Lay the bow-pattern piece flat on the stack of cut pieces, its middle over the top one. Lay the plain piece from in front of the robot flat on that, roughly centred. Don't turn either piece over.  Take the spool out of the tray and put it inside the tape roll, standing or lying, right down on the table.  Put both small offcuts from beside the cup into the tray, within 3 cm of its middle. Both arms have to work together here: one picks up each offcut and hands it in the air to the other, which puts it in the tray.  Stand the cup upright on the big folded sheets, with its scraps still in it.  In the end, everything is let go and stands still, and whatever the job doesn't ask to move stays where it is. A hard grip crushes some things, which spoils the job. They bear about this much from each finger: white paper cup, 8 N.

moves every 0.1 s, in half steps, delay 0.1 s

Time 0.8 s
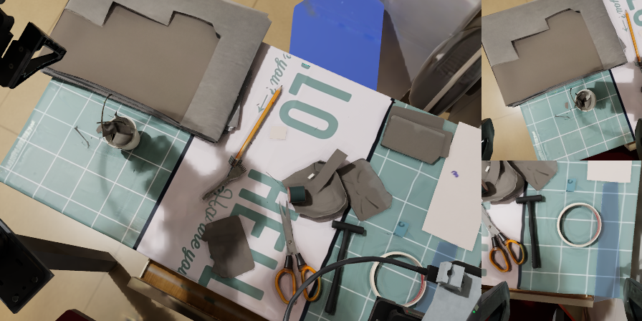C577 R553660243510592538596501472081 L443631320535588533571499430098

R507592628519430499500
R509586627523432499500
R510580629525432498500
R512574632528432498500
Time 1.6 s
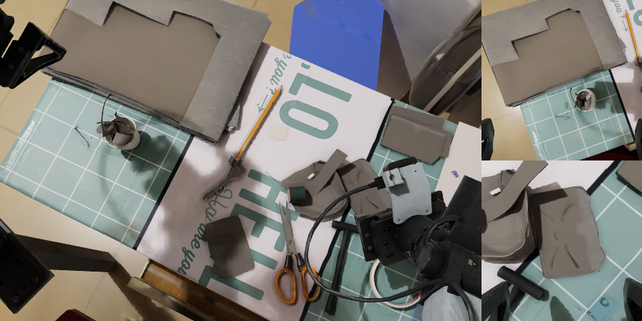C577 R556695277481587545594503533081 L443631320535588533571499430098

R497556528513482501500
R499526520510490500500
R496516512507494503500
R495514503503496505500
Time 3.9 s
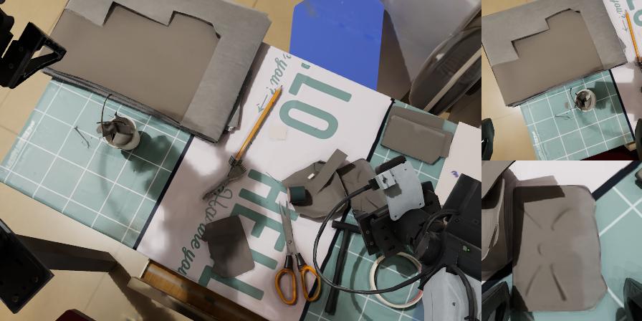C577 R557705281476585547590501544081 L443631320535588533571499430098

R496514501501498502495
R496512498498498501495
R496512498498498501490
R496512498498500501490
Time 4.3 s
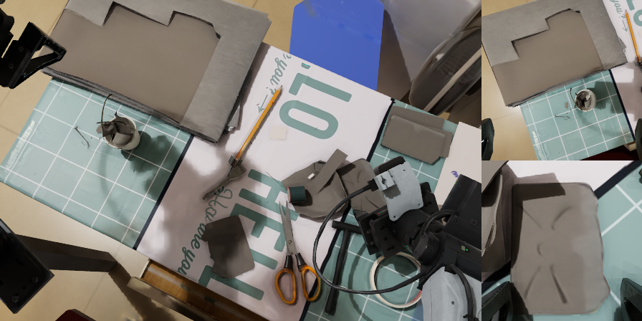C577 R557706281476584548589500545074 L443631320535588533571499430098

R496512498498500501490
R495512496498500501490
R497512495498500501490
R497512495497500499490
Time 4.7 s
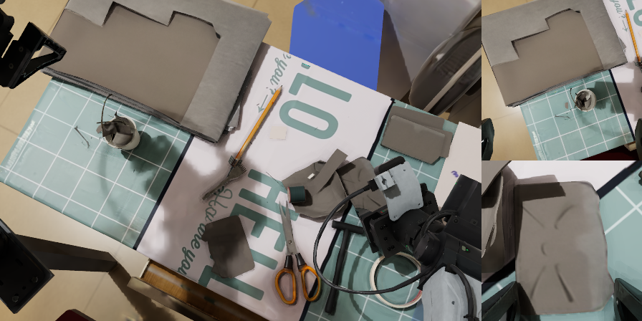C577 R557706281475584548589501545066 L443631320535588533571499430098

R499514496497500499495
R501516494496502498490
R505516494495502496490
R504516495495502496495
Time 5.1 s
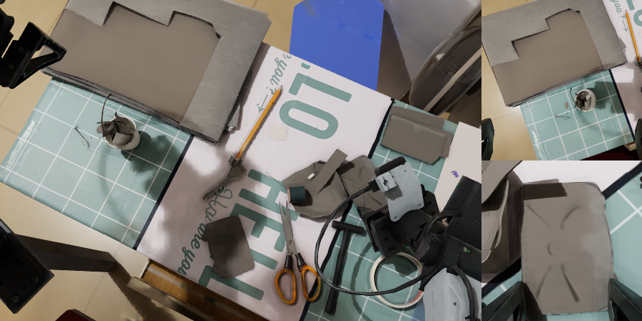C577 R556705281473583549589502546056 L443631320535588533571499430098

R507516493494504495490
R507516493494504495490
R507516493494504495490
R510516493494504495490
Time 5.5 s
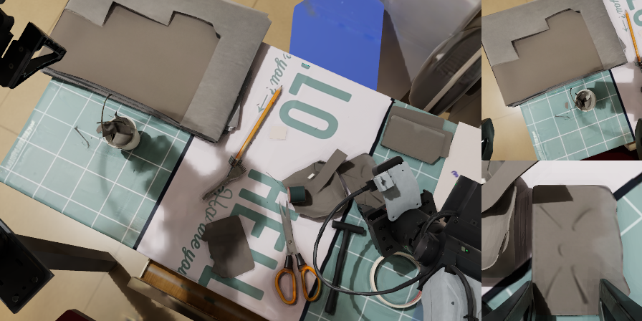C577 R555705281471582550588502547045 L443631320535588533571499430098

R512516492494504495490
R512516492493506493490
R513518491493506493490
R514516493493506493490
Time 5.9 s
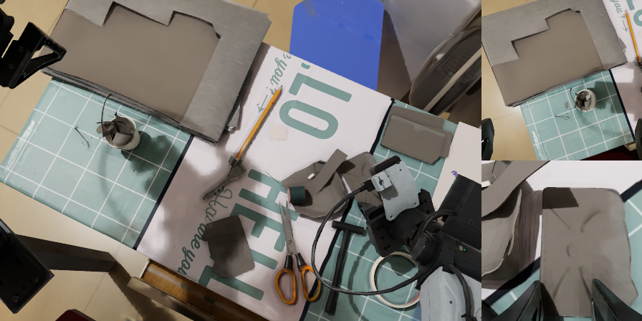C577 R554705282471582550588502548035 L443631320535588533571499430098

R516516492493506493490
R512514489492506496490
R509514489493504497490
R508514487492504498490
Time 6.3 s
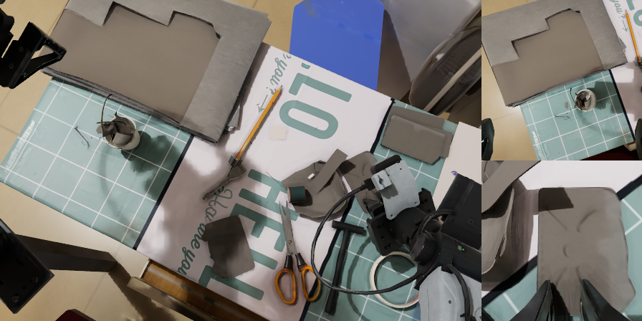C577 R555706282473582550588501547019 L443631320535588533571499430098

R507514488492504498492
R507514488492502498493
R507512488493502497495
R507512488493502497495
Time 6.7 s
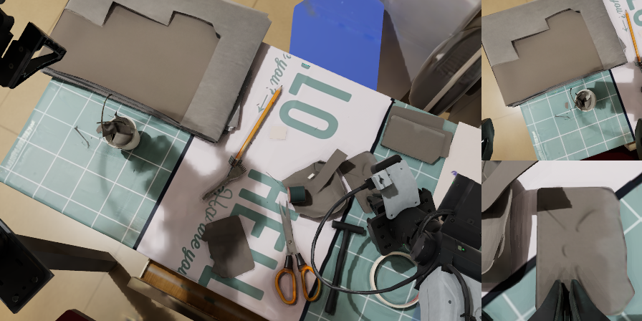C577 R556706282473582550589501546006 L443631320535588533571499430098

R507512488493502497500
R507514488492502498500
R507512488492502498500
R507512488493502497500
R514506493493502497500
R524500496493502497500
R530494499493502497500
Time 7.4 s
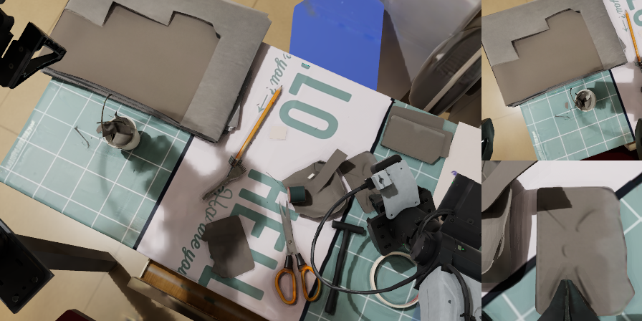C577 R556706282473583550589501546000 L443631320535588533571499430098

R537490501
R543478502
R548464503501502494500
R546454503504502495500
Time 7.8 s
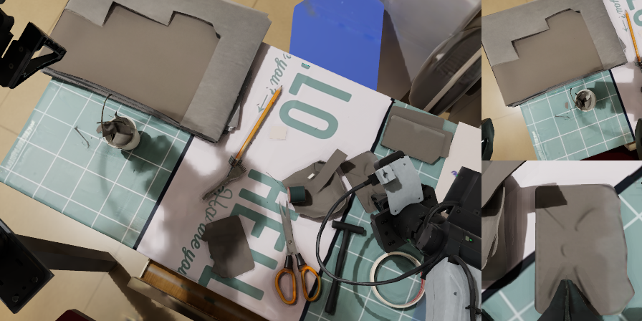C577 R557706282473585546589504546000 L443631320535588533571499430098

R533442506505500497500
R515438512509498499500
R499434520514494503500
R488430528519492504500
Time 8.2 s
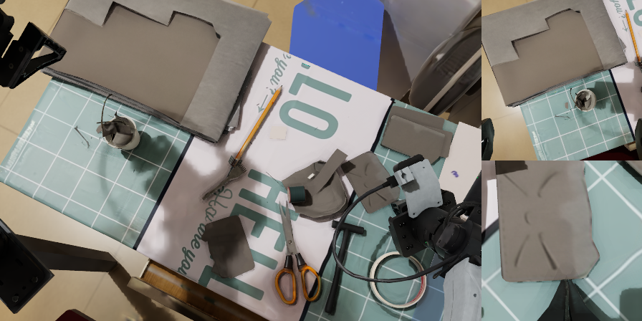C577 R565706279478589541591503541000 L443631320535588533571499430098

R487430531519490504500
R486430533522490504500
R488430535522490504500
R487430538525490505500
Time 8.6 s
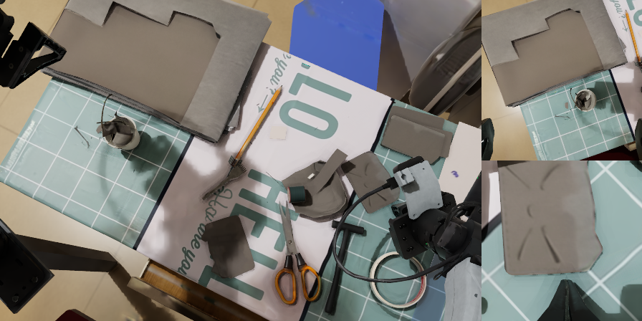C577 R565706278478590539591504541000 L443631320535588533571499430098

R487430538525492505500
R486436536523492506500
R486446529521492505500
R487452523518494505500
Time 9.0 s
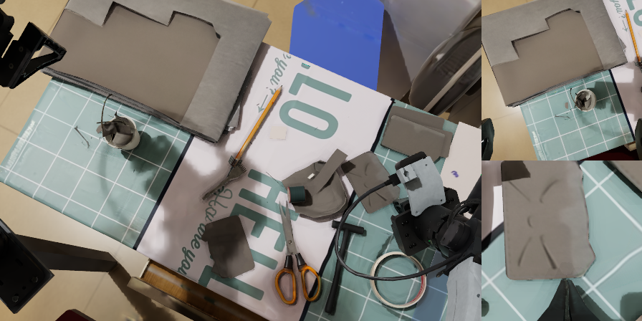C577 R565703280477588542590503543000 L443631320535588533571499430098

R490462517514496503500
R493468512510498500500
R499480506
R500496500
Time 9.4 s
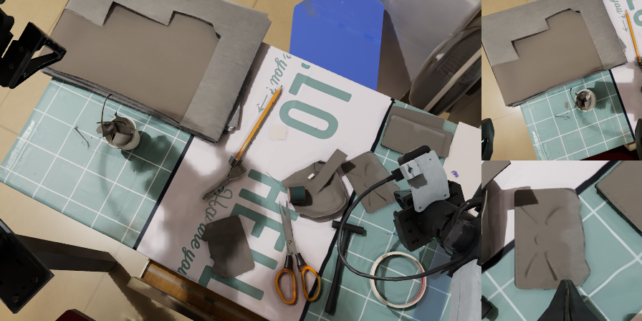C577 R564698283475585547589501545000 L443631320535588533571499430098

R501506497
R499510496
R499510496
R499510496
R499510496
R501510494
R499510496
R499510496
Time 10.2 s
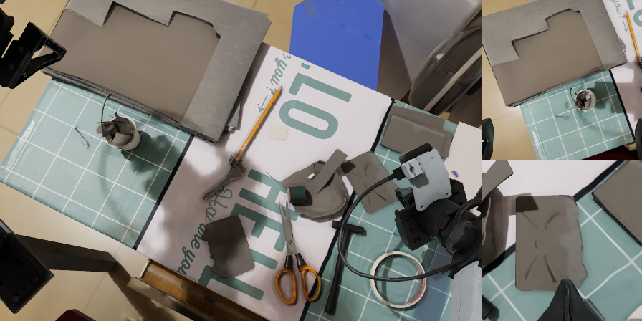C577 R564697283475584548589501545000 L443631320535588533571499430098

R501508497
R503506498
R502504499
hold
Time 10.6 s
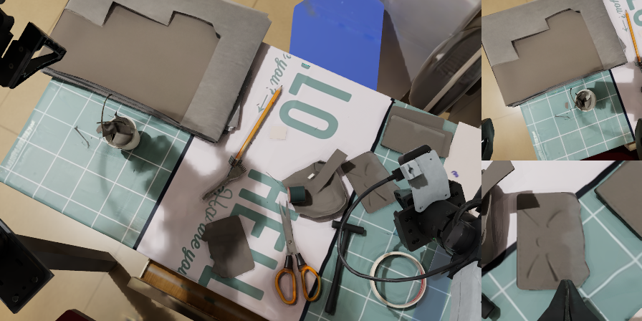C577 R563697283475584548589501545000 L443631320535588533571499430098

hold
hold
hold
R495504506502500503540
R486506512508498504540
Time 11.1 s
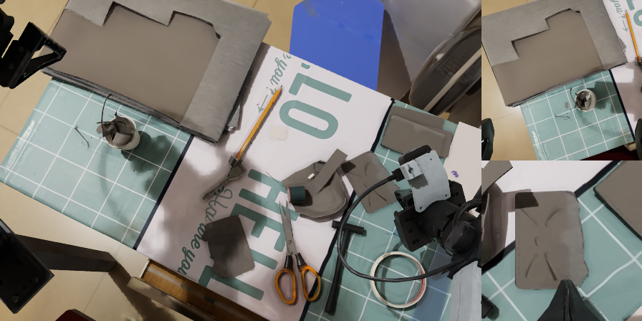C577 R564697283476584548589501545008 L443631320535588533571499430098

R479508519512498507540
R471506525515498512540
R468494534520496511536
R467488540523496513516
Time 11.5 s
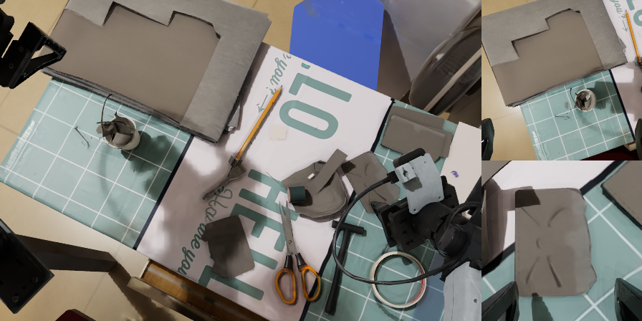C577 R562701283474583549589501545075 L443631320535588533571499430098

R470490537522496511500
R472494534522496511500
R478500527518496509500
R481510522514498507500
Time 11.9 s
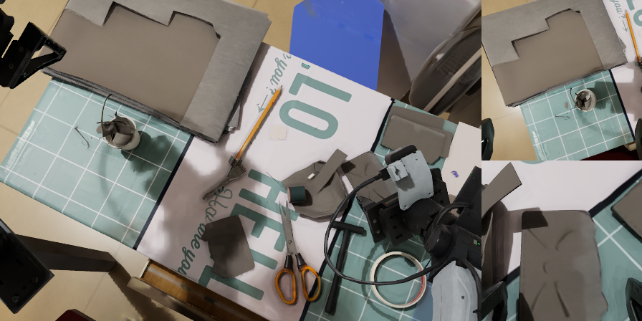C577 R559703287471578555589501546084 L443631320535588533571499430098

R485504520511498505500
R487500516508498504500
R489496512506498505500
R490498510504498507500
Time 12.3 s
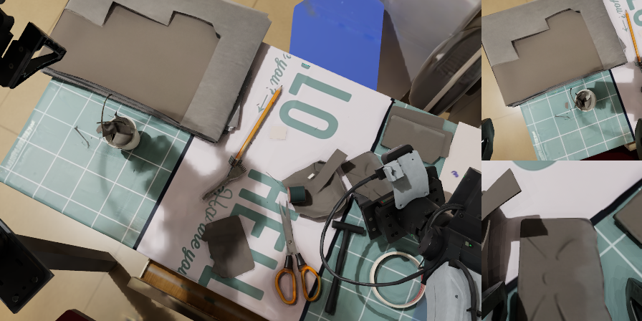C577 R558704288471576558589499546084 L443631320535588533571499430098

R488500508503498508500
R489502505502498506500
R492504503
R495504503
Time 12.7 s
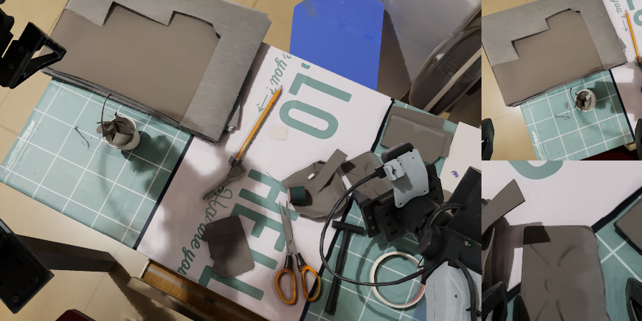C577 R557703289469574559589500546084 L443631320535588533571499430098

R498506501
R501506502
R503506501
R503504501
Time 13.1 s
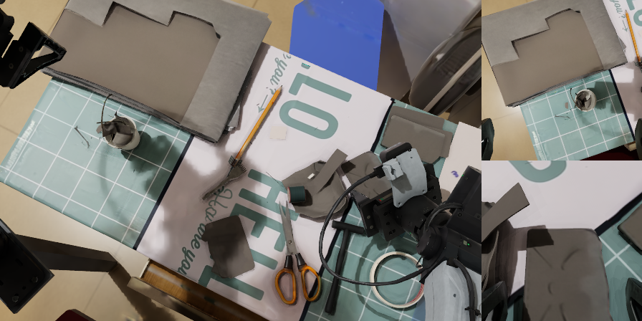C577 R556703289468574559588501547084 L443631320535588533571499430098

hold
R504496502
R504496502
hold
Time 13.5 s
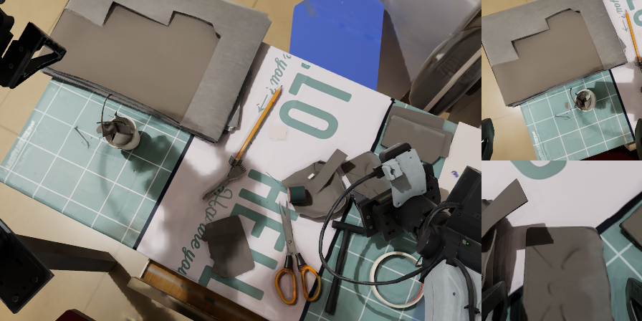C577 R556704289468574559588501547084 L443631320535588533571499430098

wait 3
R504506495
R504514492500504500500
R504524492
R500534493
R500530493
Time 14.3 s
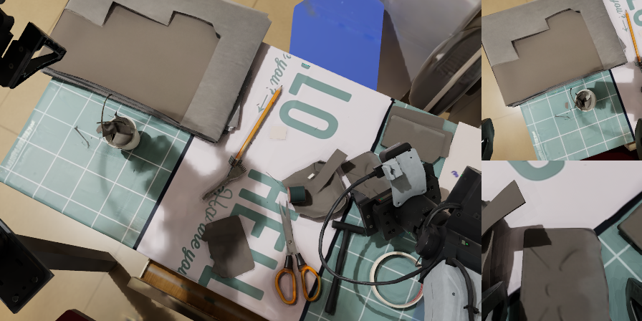C577 R556704290468573560588501547084 L443631320535588533571499430098

R501524494
R500518493497502499495
R500514493497502499495
R500514493497502499490
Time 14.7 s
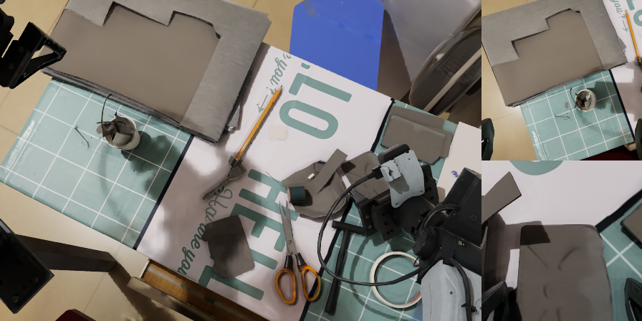C577 R556706290468573560589500547081 L443631320535588533571499430098

R502514492497502499490
R499514491497502499490
R499514491496502501490
R500514490494502499490
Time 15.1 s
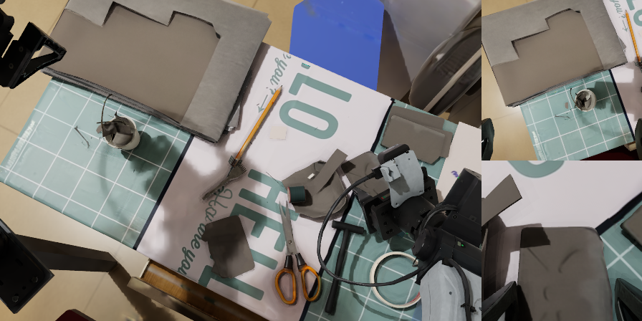C577 R556706290467572561588500547067 L443631320535588533571499430098

R504514488493502497490
R502512489493502497495
R499512488494502499495
R507486488493502500495
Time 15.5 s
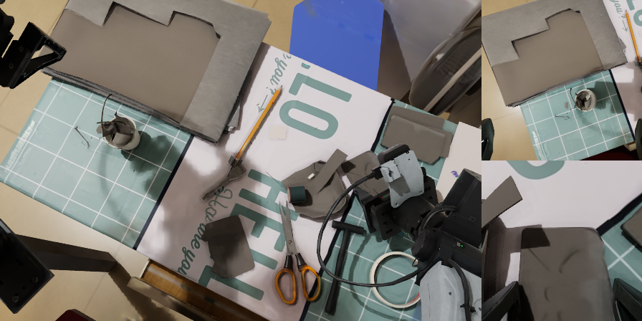C577 R556706290467572562588500547065 L443631320535588533571499430098

R514462488493502500505
R520436491494500499500
R527414494
R530394499
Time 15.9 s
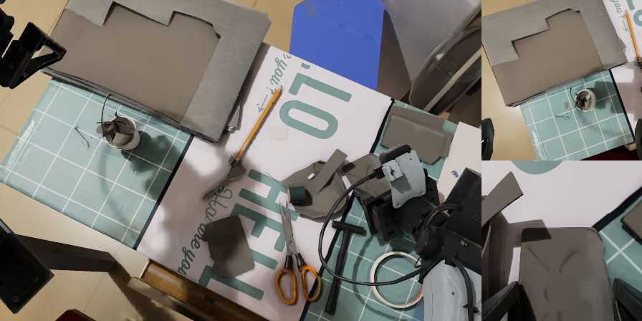C577 R557705289468575558589503546065 L443631320535588533571499430098

R531378506505498497500
R541400540508520497500
R554428572509540496500
R565466599509564499500
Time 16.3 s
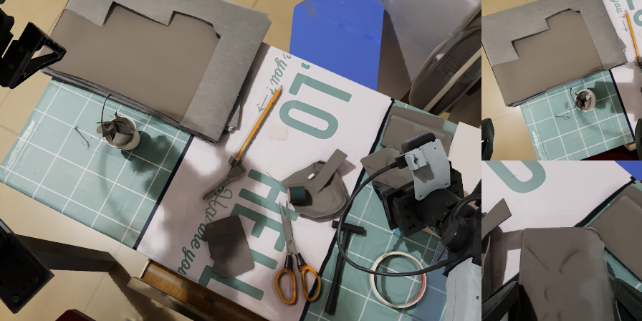C577 R563694291472576559591502541065 L443631320535588533571499430098

R577494617507578500500
R555516595507560503500
R536516567508540502500
R525494536510522500500
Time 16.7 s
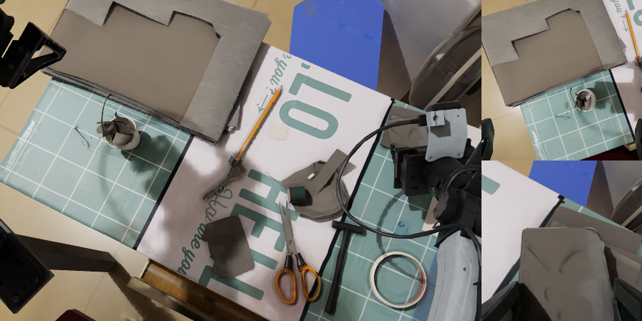C577 R571699304491577563599502512065 L443631320535588533571499430098

R519470531515512497500
R516454530517506496500
R513454530517502496500
R511456527514500495500
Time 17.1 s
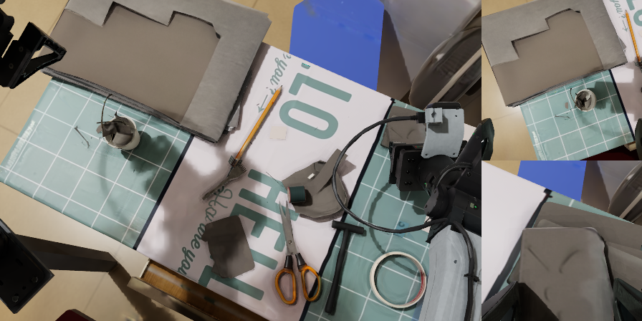C577 R572702305495578562600503504065 L443631320535588533571499430098

R510456525514500495500
R507462522514498495500
R505478514509498499500
R500486507
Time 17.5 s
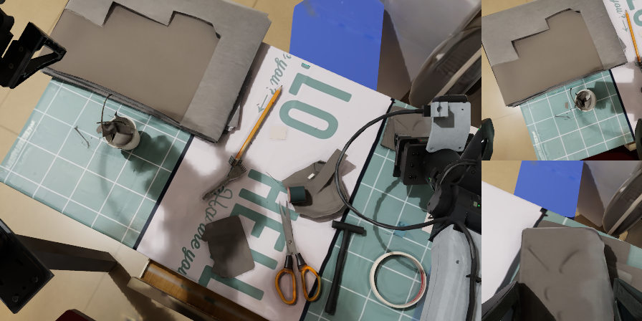C577 R574698307497575566600501504065 L443631320535588533571499430098

R498488504
R498496501
hold
hold
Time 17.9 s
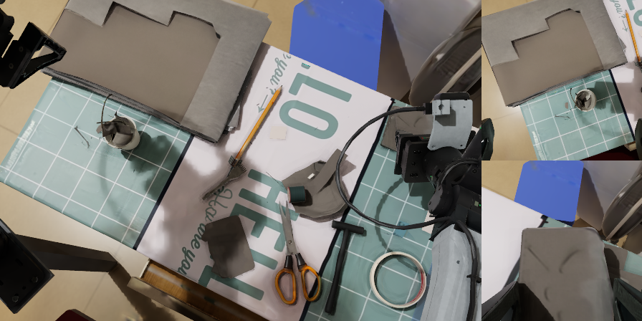C577 R574697308497574567600501505065 L443631320535588533571499430098

hold
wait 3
R504516499
R507534500
R507544500
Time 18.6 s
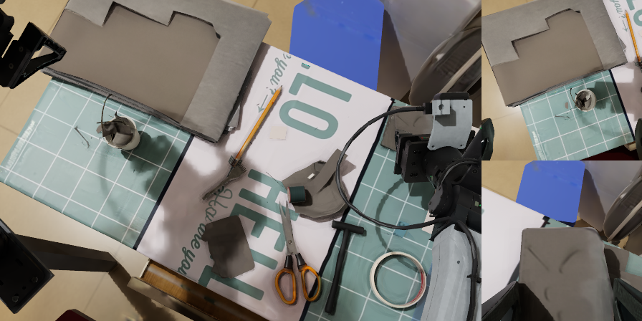C577 R574696308496573568600501505065 L443631320535588533571499430098

R505556497
R500556493
R497548492494500502500
R496536493494500502515
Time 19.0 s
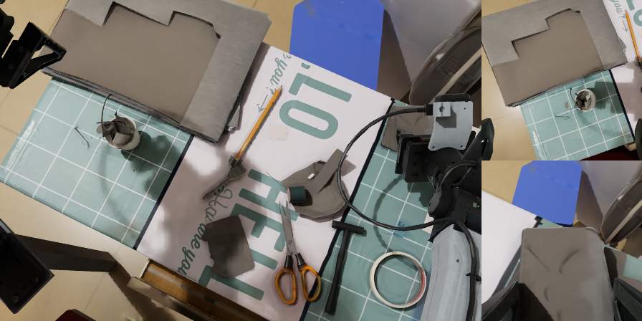C577 R575699309497572569600500505065 L443631320535588533571499430098

R496528493496500501515
R496528493496500501510
R496528493
R497526492
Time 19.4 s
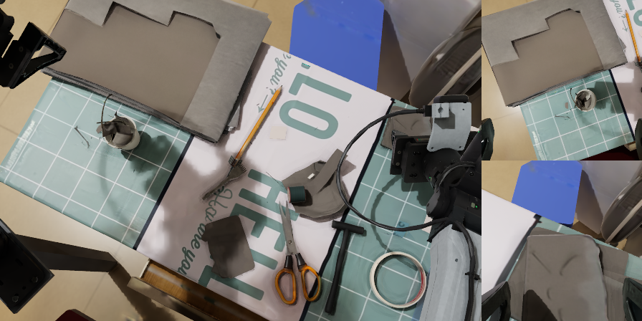C577 R575701309497572569600500505079 L443631320535588533571499430098

R497518495
R498484497
R498450497
R499420498
